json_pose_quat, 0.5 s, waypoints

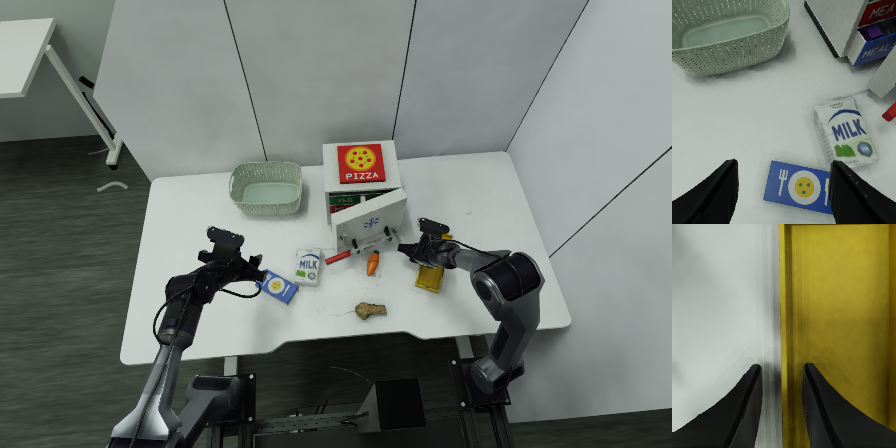R 337 -229 16, 34 -16 -93, -40 -91 1, 22. L 278 229 226, 61 -26 -75, -40 -92 0, 51. Camera -99 32 1038, 48 -1 -88, -7 -100 -2
{"right": {"position": [0.337, -0.229, 0.016], "rotation": [0.044, 0.960, -0.202, 0.187], "gripper": 0.022}, "left": {"position": [0.278, 0.229, 0.226], "rotation": [0.071, 0.916, -0.190, 0.347], "gripper": 0.051}}

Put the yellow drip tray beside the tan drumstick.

{"right": {"position": [0.338, -0.231, 0.016], "rotation": [0.041, 0.960, -0.204, 0.188], "gripper": 0.000}, "left": {"gripper": 0.050}}
